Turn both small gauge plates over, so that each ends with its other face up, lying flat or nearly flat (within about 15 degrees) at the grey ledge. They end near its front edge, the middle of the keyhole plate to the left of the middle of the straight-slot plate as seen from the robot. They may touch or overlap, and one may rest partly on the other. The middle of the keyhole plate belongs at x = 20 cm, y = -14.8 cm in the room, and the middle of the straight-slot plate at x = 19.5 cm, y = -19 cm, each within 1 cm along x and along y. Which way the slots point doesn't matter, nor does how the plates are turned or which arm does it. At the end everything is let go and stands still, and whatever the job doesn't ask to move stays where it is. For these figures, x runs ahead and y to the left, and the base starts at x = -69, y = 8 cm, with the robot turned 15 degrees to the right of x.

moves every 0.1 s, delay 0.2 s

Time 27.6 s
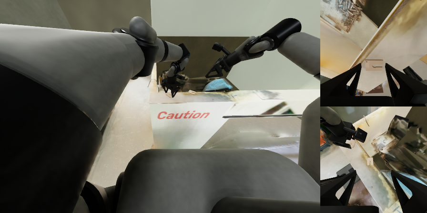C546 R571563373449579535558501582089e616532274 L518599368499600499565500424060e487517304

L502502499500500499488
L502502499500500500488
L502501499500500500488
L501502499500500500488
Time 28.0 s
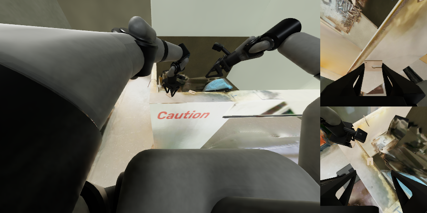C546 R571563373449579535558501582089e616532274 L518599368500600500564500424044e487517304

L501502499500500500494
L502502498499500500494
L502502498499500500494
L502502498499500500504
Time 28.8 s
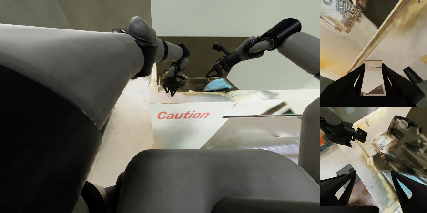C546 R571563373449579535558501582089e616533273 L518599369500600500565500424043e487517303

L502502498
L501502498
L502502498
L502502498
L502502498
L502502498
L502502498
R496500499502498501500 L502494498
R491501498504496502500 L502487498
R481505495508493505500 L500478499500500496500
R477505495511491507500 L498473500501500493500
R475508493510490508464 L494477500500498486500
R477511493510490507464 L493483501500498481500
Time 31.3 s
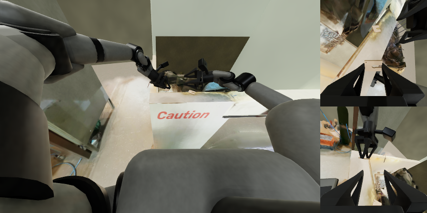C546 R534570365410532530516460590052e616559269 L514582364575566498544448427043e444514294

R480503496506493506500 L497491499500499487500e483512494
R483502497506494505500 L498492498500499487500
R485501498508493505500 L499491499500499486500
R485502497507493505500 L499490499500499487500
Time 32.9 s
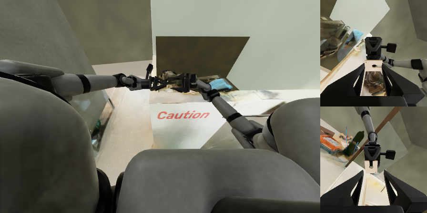C546 R516572363400500499500430571052e594583282 L512572362600501501501428430043e429531288

L499495501
L499495501
L500495501
L500495501
L500495501
L500495501
L500495501
L500496501
L500497500
L500498500
L500498500
L499498501
L500498501
L500498500
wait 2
R497499499
R495499498
R492499498
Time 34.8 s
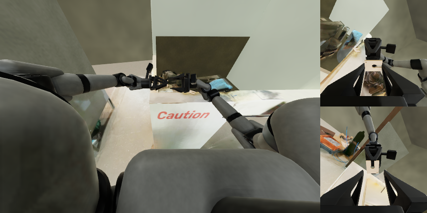C546 R515572362400500498499430571052e594583282 L512572362600500501501429430043e429531288

R492500499
R492500499
R493499500
R493500501
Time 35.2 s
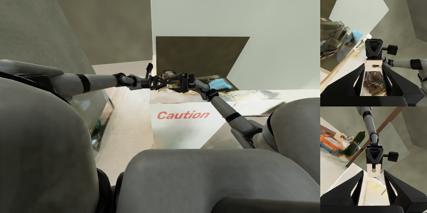C546 R512572361400501498498429570052e594583282 L512572362600500501501429430043e429531288

R493500501
R496500501500501501494
R498500502500501501494
R500499502500501501488
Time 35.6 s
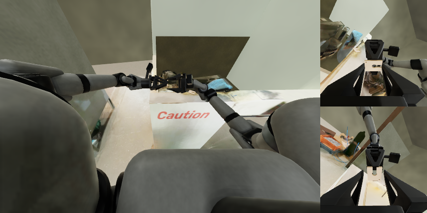C546 R510572361400500498498429570050e593584282 L512571362600500501501429430043e428531288

R500500501500501501488
R500500501499501500488
R501501501499500500488
R501500501500500500488
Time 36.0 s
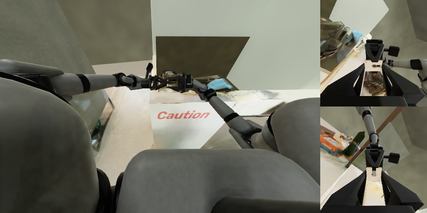C546 R510572361400500498499429570035e593584282 L512571362600500501501429430043e428531288

R501500501500501500488
R501501501499501500504
hold
hold
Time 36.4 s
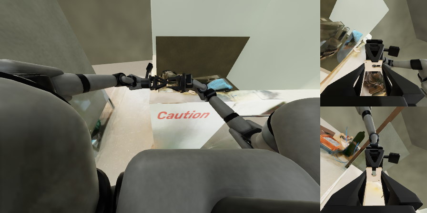C546 R510571361400500498499429570034e593584282 L512571362600500501501429430043e428531288

hold
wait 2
L500499500500500500520
L500500500500500500520
L495500500500500500515
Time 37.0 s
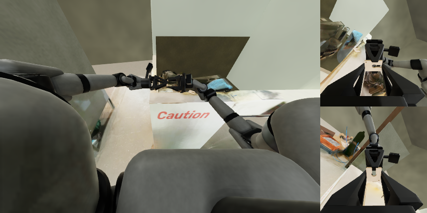C546 R510571361400500498499429570035e593584282 L512571362600500501501429430048e428531288

L491500500
R500500501499501497500 L477499499
R499501500498502494500 L464499500
R500500499499502495500 L471500501
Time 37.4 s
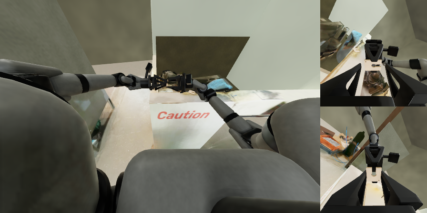C546 R509572361400500499499430571035e593583282 L510571361600498500499429430062e428530287

R500500499497503491500 L472498501
R499501499495505486500 L469496499
R499498497497504488500 L473497500
R500499498497504488500 L472498501
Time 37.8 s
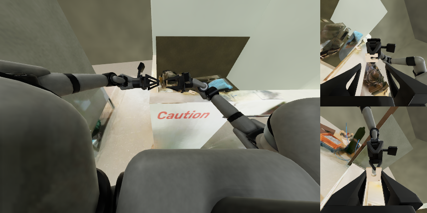C546 R509572361401513504494434575035e597580281 L498570361600498500499429430062e425529285

R499504498494506484500 L473497498
R499501497494507481500 L469496499
R500497498495507481500 L466496501e492501492
R500499499495506482500 L468496500e492502493
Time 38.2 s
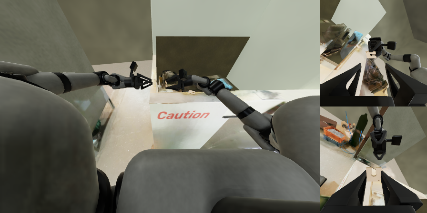C546 R508573360406533510488442581035e603572281 L487569361600499501500429430062e423527282

R499500498494506482500 L468498498
R500498498494507482500 L468504497
R499497497495506482500 L467501498
R499499497495506481500 L475498499
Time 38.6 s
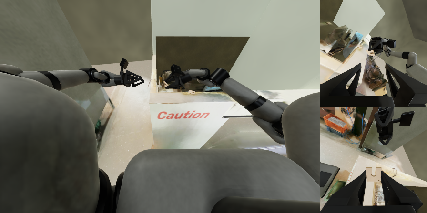C546 R507574359418556515484454588035e605561284 L475566361600499501500429429062e421527280

R498501497494506482500 L482500499
R496502497494505483500 L491501499
R495505498494505483500 L496502499e496505498
R497509499494506482500 L499502499e495506497
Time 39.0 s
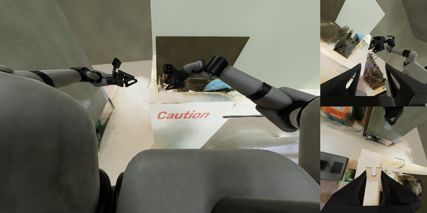C546 R508576358437576515483468593035e603550290 L468565361600499501500430429062e421527279

R497508499495506482500 L499505498
R496506498495506483500 L499506499
R496505498494506483500 L499505499
R496506498494506483500 L499503499
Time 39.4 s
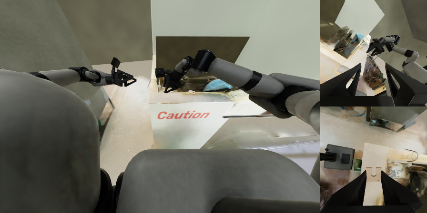C546 R508582357460591512486481597035e594541296 L467565361600499501500430429062e420528279

R495505499495505484500 L499503499
R495502499497503489500 L499503499
R496501499498503491500 L500503500
R498503499497504491500 L500503499
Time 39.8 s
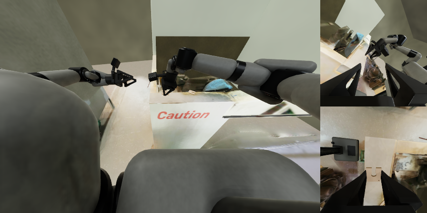C546 R507586356480598507491491599035e584533302 L467565361600499501500430429062e420529279

R497505498496503490500 L500502499e496505498
R496502499497502492500 L500502500e496505498
R497501499498502493500 L499504499
R498502499497503492500 L499505499
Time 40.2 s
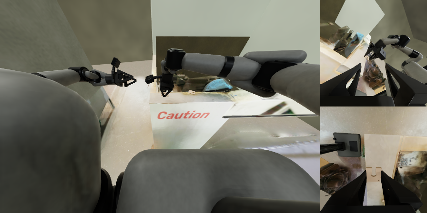C546 R507588355493600503495497600035e576529304 L467564362600499501500430428062e419529278

R499501499498502495500 L499503499
R497498500 L499503499
R499498500 L499503499
R500498501 L499503500
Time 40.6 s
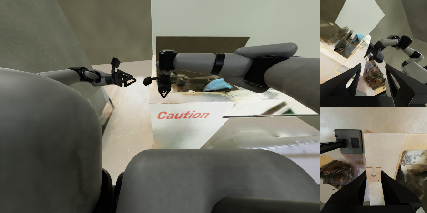C546 R506590355499600500498500600035e572527305 L467564361600499501500430429062e419530278

R500498501 L499503499
R500498501
R500498501
R500498501
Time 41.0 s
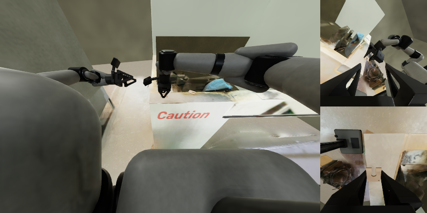C546 R506589355499600500498500600035e571527305 L467565361600499501500429429062e419530278

R500498500
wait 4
R499502499
R498506498
R497513496
R496520495
R498520494
R498516496
R499510499e498501501
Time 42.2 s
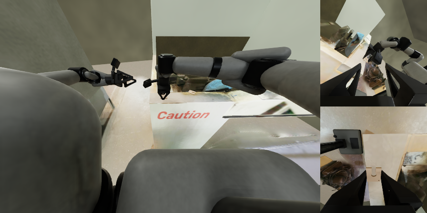C546 R506595354499600500498500600034e571529306 L467565361600499501501429429062e419530278

R499509498e498499500
R499506498
R498503499
R498502498499499500514
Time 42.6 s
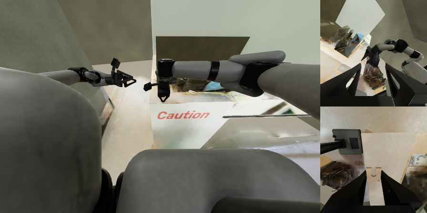C546 R506598354500600501499499600034e571531306 L467565361600499501500429429062e419530278

R498502498499499500511
R499502498499499500507
R499502497
R498502497
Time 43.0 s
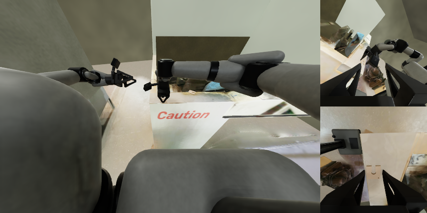C546 R506598355500600501499499600045e571531306 L467565361600499501500429429062e419530278

R499502497
R499494497
R499487498
R508481502499502500500
R517480505499505501500
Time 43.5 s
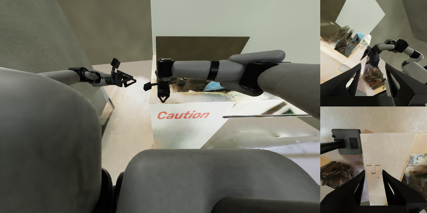C546 R506597355500600502499498600045e571530306 L467565361600499501500429429062e419530278

R529488510499509501517
R535494514499511500517
R537500512499511500510
R524500507499508501500
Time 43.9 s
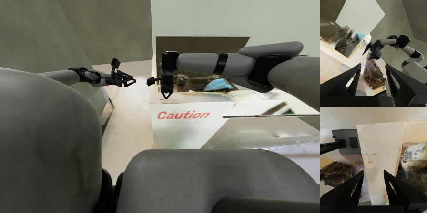C546 R514591358501600502507498600060e574526304 L467565361600499501501429429062e419530278

R524500508499508501500
R528501510499509501500
R534500513499511501500
R526501509499509500500e507494495
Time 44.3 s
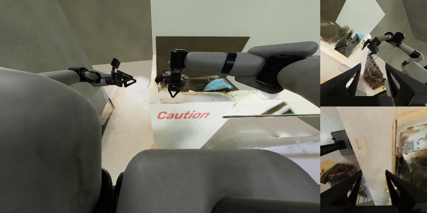C546 R523591361501600501516499599060e578525303 L467565361600499501501429429062e419530278

R525501508499508500500e505494496
R528497511500509500500
R534499513499511501500
R526501508499508501500
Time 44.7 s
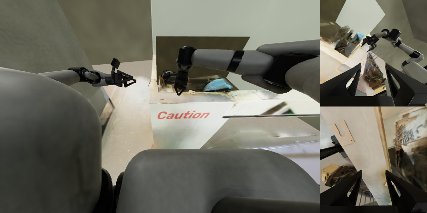C546 R534590366501600501529498596060e582524301 L467565361600499501501429429062e419530278

R522500507499507501500
R520501507499506501500
R522501509499507501500
R519501507499506501500
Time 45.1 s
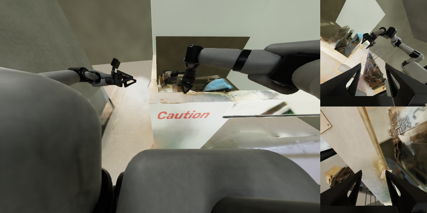C546 R545590371502600501541498591060e584524300 L467565361600499501501429429062e419530278

R516501505499505501500
R510501503499503501500
R508500503499502501500
R508500503500502501500
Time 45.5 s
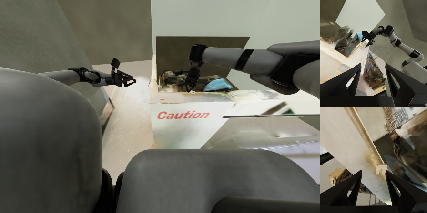C546 R551590373501600501547499588060e585524300 L467565361600499501501429429062e419530278

R509500504
R509501503500502501500e500496499
R509501504500503501500e498495499
R508498504
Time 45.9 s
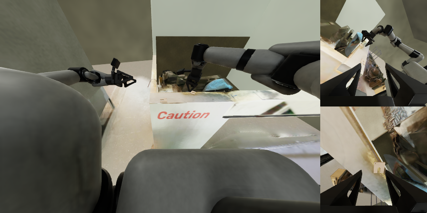C546 R554590374500600501549499587060e585524299 L467565361600499501501429429062e419530278

R504500501
R501502499
R501502499
R501502498
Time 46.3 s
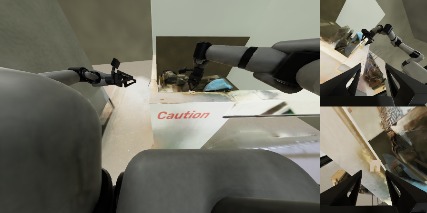C546 R555589375500600502551499586060e585523299 L467565361600499501501429429062e419530278

R501502498
R500502498
R501502499
R501502498
R500502498
R500502498
R501502498
R501502498
R501502499
R501502498
R502505498
R503508498500500500500
R504513498
R503517497499500500500
R502515497
R501511498
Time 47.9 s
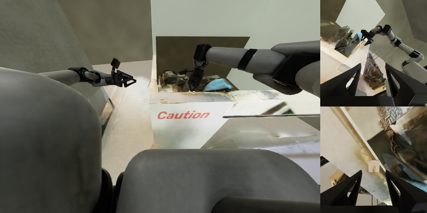C546 R557593375501600503551497586060e585524299 L467565361600499501501429429062e419530278

R500510499
R500510499
R499509498
R499508499
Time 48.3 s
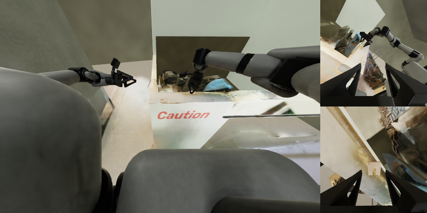C546 R558596375502600502552498586060e586527300 L467565361600499501501429429062e419530278

R499508499
R499506499
R499503499
R500503499
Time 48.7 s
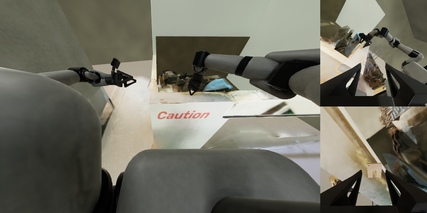C546 R558598375502600502552498585060e586528300 L467565361600499501501429429062e419530278

R500503499
R499503499
R499504499
R499503499
R499503499
R500504499
R500503499
R499503499
R499503499
R499503499
R499504499
R499505499
R500505499500499500494
R500505499500499500494
R499505499500500501488
R499504499500500501488
R500505498499500500488
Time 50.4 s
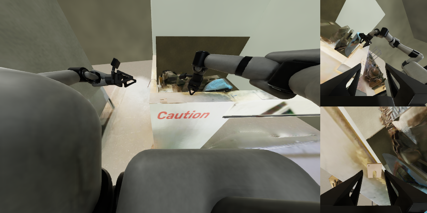C546 R558598375502600502552497586053e586528300 L467565361600499501501429429062e419530278

R500505498499500500488
R500503499499500501488
R501503499499500501488
R501504498499500501488
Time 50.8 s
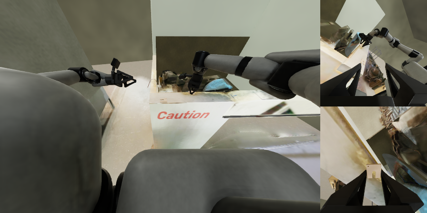C546 R557598375502600503551497586035e586528300 L467565361600499501501429429062e419530278

R501503499499500500494
R500504499499500500494
R500503499500500501494
R500502499500500501504
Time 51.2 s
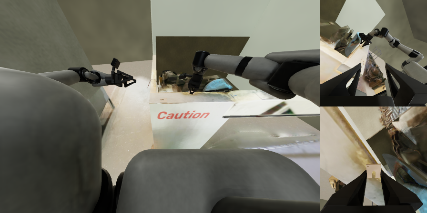C546 R558598375502600503552497585034e586528300 L467565361600499501501429429062e419530278

R499504498
R500504498
R500504498
R499504498
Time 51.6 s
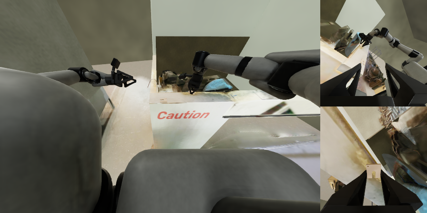C546 R557598375502600503551496586034e586528300 L467565361600499501501429429062e419530278

R499504498
R500504497
R500504497
R500504498
R500504498
R500504498
R499504498
R499497498 L503500500
R499489497 L505500500
R496481497501498503500 L509501500
R495476499504496505500 L512501500
R491485496506493510500 L514500500
R488489497509490513500 L514500501
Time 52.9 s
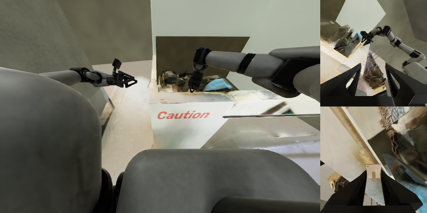C546 R556593374499600504549497587034e589527298 L470566361600500501501429430062e419530278

R487495494509489514500 L513499501
R488500492508490514500 L514499501
R487498494509490514500 L515499501e498505500
R487496494509490514500 L515499501e498506500
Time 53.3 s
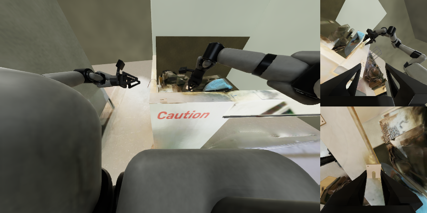C546 R550589373482597515538493592034e597528292 L473567361600501502502428430062e419530278

R487496494508490514500 L514500500
R487496494509490514500 L512502500
R486495494509490514500 L513499501
R486496493509490514500 L514499501
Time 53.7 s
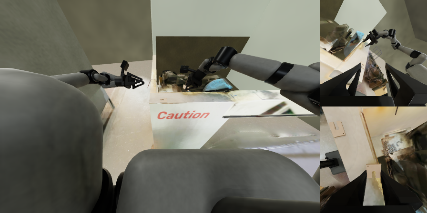C546 R543586372461589524525486596035e606532286 L479568361600501501502429430062e419532279

R486495494509490514500 L516500500
R485495494509490514500 L515500500
R485494494509490514500 L515500500
R485494493509489514500 L515500500
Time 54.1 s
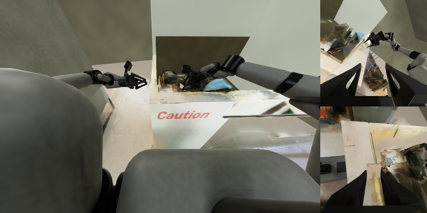C546 R536583370439574528513474596035e611537280 L484569361600501501502429430062e419533279

R485494493509489514500 L515500501
R485494494509490515500 L515499501
R485494495509490515500 L515499500
R486494496509490514500 L515500500
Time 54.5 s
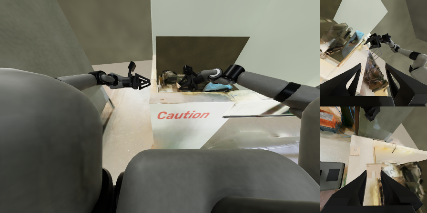C546 R528580367421557525503463593035e613543278 L489570361600501502502429430062e420534280

R484494496509490514500 L517500501
R480492494510489515500 L519500501500499499500
R479493494509489514500 L519499500
R479493494509489514500 L518499500
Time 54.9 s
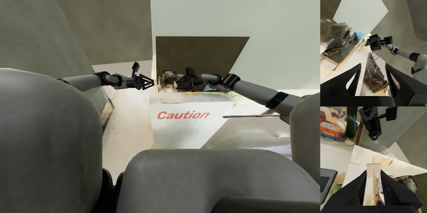C546 R523577365409537520499451587035e612551279 L495570361600501502502429430062e420535281

R478492494510489515500 L514498501
R480493494509490514500 L512498501
R486496496506493509500 L508497501
R488494497505495507500 L507497501
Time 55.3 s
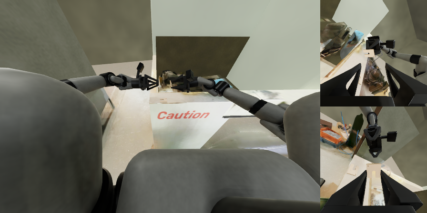C546 R515575363402518510497440580035e607562282 L500571361600501502502428430062e421535282

R490493497505495507500 L506497501
R490494497505495507500 L506497501
R492497497504495506500 L506497501
R494496498503496505500 L506497501e499505501
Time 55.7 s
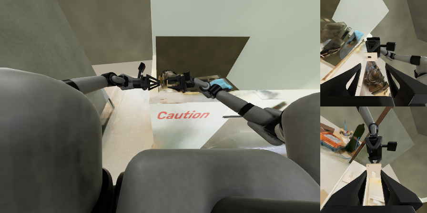C546 R511574362400509504497434575035e602568284 L502571361600501502502428430062e422536283

R494495498504497506500 L506497501e499505501
R493495498504497506500 L505498501
R494497498503497505500 L503499500
R496497498502498503500 L503498500
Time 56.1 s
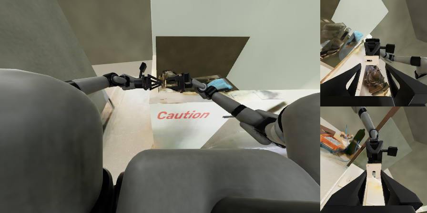C546 R508573362400502499498431572035e598571286 L504571361600500503502429430062e422537283

R500497500 L502498500
R501498500 L501498500
L502498500
R501498499 L501498500
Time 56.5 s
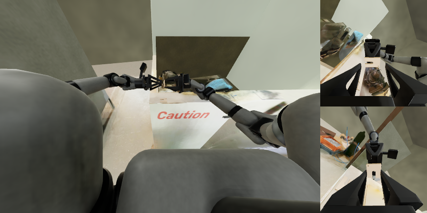C546 R507572361400501497498430571035e596573287 L504571361600500503502429430062e422537283

R501498499 L501499501
L501498501
L501498501
L501498500
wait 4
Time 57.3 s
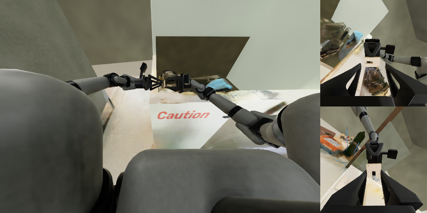C546 R507572361400500497498430571035e596573287 L504571361600500502502429430062e422537283

L503500501
L506501501
L509501500
L509501500
L509501500
L508501500
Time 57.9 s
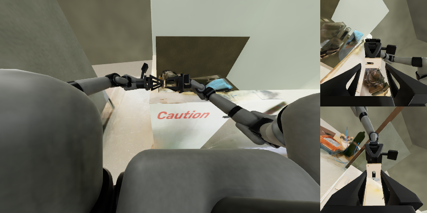C546 R507572361400500497498430571035e596573287 L507571361600501502502428430062e422538284

L508499501
L508499501
L506499501501500499494
L503498500501500499494
